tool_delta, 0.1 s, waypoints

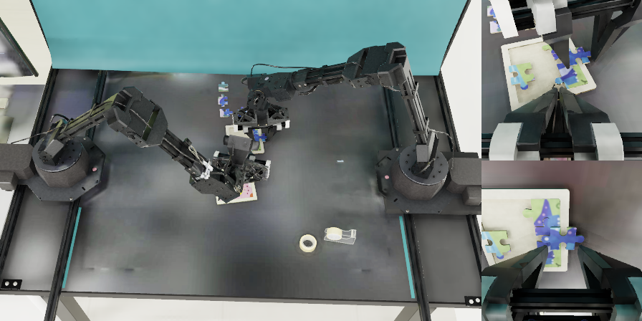R 62 1235 908, 1 100 -1, 100 -1 10, 33. L 23 1238 859, 22 42 88, 97 -3 -22, 0. Camera 1254, 0 83 56, 100 0 0

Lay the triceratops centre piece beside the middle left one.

R499501504499499499501 L488492502501497503500
